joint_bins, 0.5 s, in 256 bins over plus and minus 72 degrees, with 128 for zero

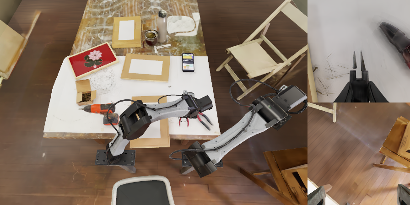R joints -58 60 80 -70 0 -10, 135 -445 304, 33 -54 -77, -76 -64 12, 76. L joints -66 118 95 -56 -22 -58, 236 -143 91, 41 -1 -91, -9 -100 -3, 18. Camera -148 2 933, 46 3 -89, 2 -100 -2

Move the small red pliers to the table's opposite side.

128 128 128 128 128 128 194 128 128 128 128 128 128 0
